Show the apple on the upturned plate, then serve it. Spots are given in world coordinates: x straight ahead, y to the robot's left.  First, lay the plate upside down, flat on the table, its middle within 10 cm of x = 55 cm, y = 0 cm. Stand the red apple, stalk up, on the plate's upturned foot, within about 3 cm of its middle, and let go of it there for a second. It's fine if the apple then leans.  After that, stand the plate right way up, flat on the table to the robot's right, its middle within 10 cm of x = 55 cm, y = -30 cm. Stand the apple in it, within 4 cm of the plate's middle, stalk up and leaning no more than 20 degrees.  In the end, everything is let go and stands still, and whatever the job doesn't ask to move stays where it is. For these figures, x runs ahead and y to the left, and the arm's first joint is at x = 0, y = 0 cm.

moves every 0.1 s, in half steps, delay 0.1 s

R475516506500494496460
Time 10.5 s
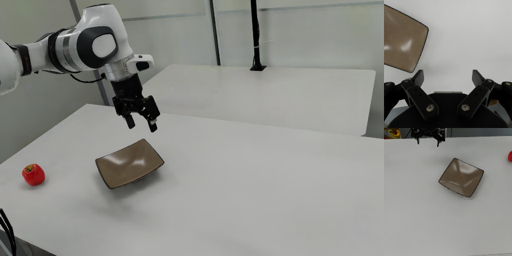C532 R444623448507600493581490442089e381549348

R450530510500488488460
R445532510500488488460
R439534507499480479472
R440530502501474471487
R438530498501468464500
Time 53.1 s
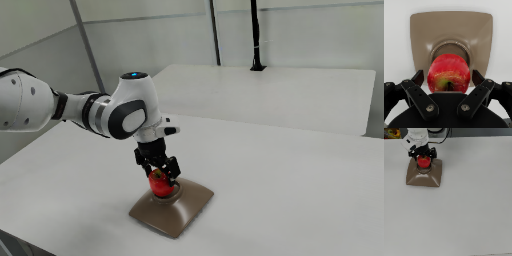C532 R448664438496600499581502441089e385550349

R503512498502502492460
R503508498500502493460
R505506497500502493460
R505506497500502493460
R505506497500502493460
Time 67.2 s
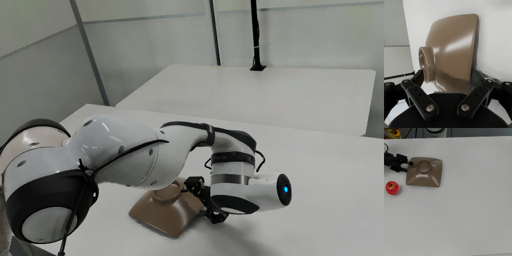C532 R466678430430550551540587471090e429573347

R474502504
R474496504500500500500
R474484504504500507500
R473474505508500514500
R471462506515500521500
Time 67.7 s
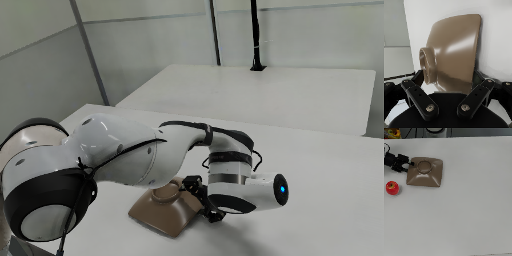C532 R464678431430549552540587471090e429573348

R473452505521498530500
R476446503527498537500
R482444502530498541500
R490442504533498543500
R494438506533498543500
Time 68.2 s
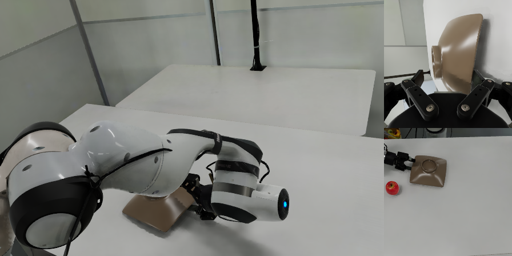C532 R460672432424534556527594480090e431575346

R495432508531496539500
R494428509526496535500
R481408519519496523500
R466388525512496516500
R449376536502496503500
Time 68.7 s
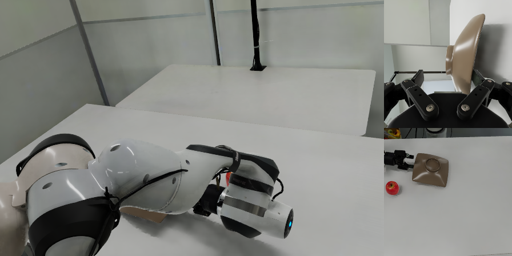C532 R458662434420507560506600497090e436580344

R434370538493496497500
R418382539481496481486
R409402539471498471486
R406428541464500461471
R404446543461502456483
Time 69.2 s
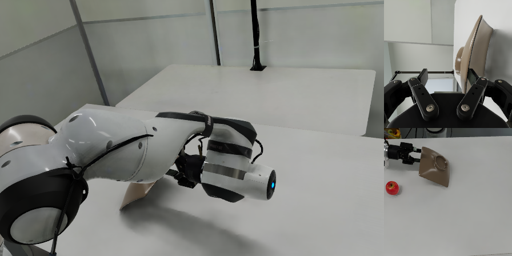C532 R449644443419514558513599494076e424568345

R410472537462504458471
R417490530466504460484
R429512518470504467474
R436526511473502472486
R452534502477502479475
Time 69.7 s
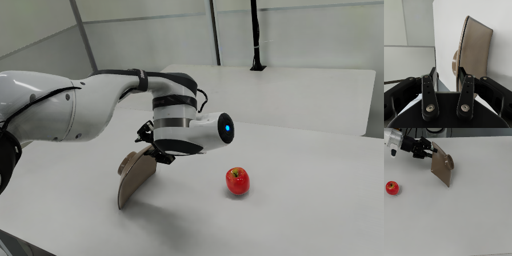C532 R435638454427542554536591477041e404555348

R463536497482500485486
R479534489486500492466
R491530485492500498478
R495522484493500500479
R496514486496498500492
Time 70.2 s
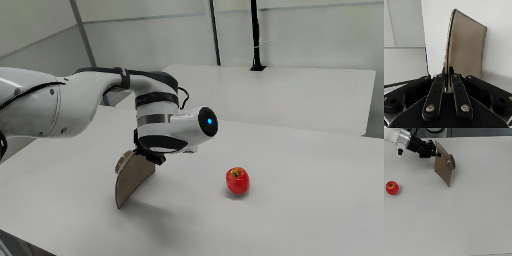C532 R431643455431550552541586471008e398553349

R495482491491498494493
R491462494486498485493
R493446493476500472493
R493434493468502463493
R491440494474502469493
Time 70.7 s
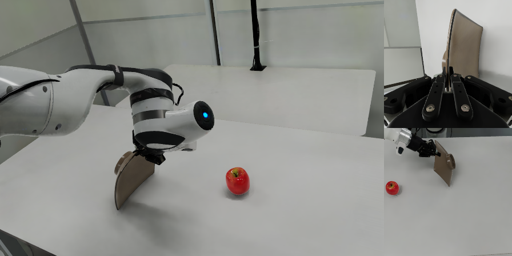C532 R431642454434557549547582467007e395552348

R490450495483502480493
R494466494492502491493
R500482493493502497493
R502490492
R500490493
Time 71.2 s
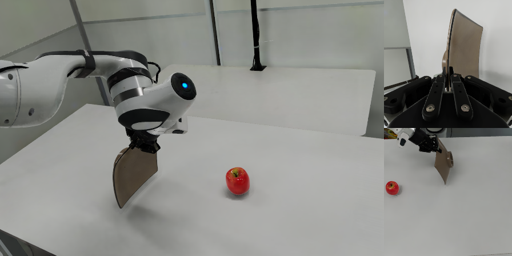C532 R430637454441568544555574461007e387550347

R501488494
R501488497
R501486497
R499488498
R497492499
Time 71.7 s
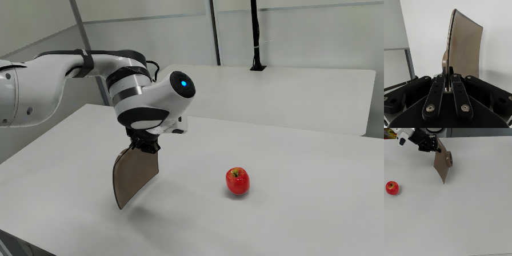C532 R430636454442569544555573459007e387550347

R496494500
R496498500
hold
hold
hold
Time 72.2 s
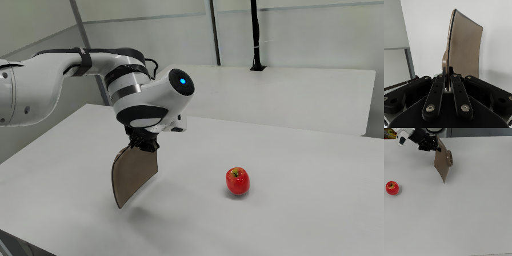C532 R430635453442569543555573459007e386550347

R509492495491502489493
R514482489483504475493
R525478480474506465493
R534478475471510457493
R547488466469512453493
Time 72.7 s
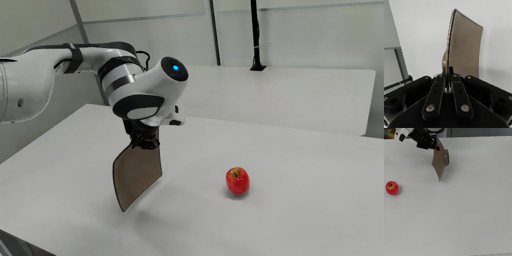C532 R432633451448578536561563452007e384549346

R559500459470512451493
R569514453470510455493
R577524450471508457493
R564524463479506466493
R567528464481506469493
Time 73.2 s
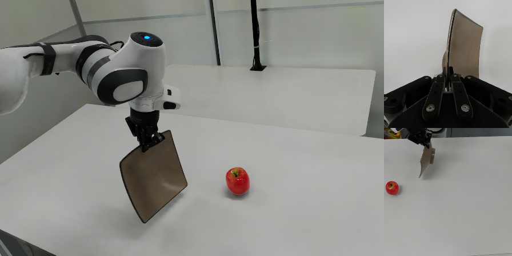C532 R443633441473594519571533438007e377548344

R569530460481506469493
R571532459481504469493
R575538454480504468493
R577544453478502469493
R576546456479502470493
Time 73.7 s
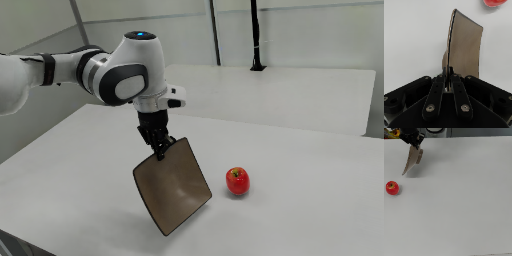C532 R455637432490599506572511431007e377548344

R577550457479502470493
R578550459478500471493
R578552459478500471493
R578552459477500470493
R580552458477500470493
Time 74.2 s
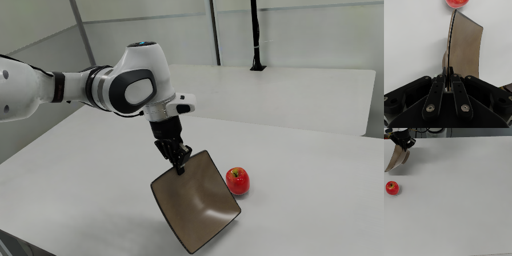C532 R468644421506599490568488428007e381549346

R572546465478498471493
R572544465475498471493
R575544466471498468493
R556536480478496476493
R553538484475494475493
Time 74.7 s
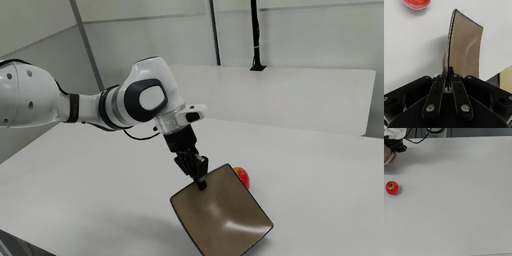C532 R482650411523593471560463429007e388550348

R554540485470496474493
R555546487465496470493
R550552490461498470493
R539562499458498470493
R532568506456498471493
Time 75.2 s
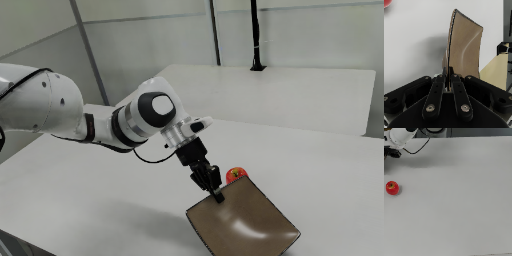C532 R492657403539579452548438437007e397554351

R523572514460496473493
R516572518463496478493
R510554520474494488493
R504546518480494494493
R503538517486492497493
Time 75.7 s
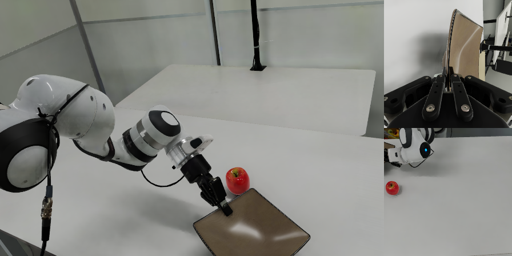C532 R496668403549560436534420451007e409562360

R501532513487492498493
R498526513488490500493
R496524512489490502493
R493524511490490504493
R493524511491490505493
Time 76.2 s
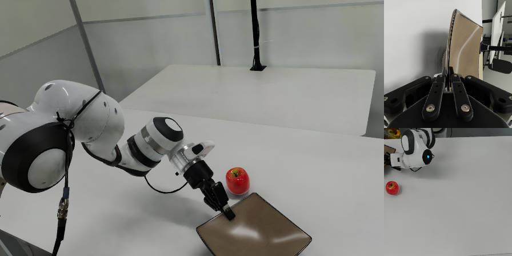C532 R497673403550556434531417453007e413566364

R492522510491490505493
R493524511491490505493
R493524511493490504493
R491520512493490504531
R491516512493490504531
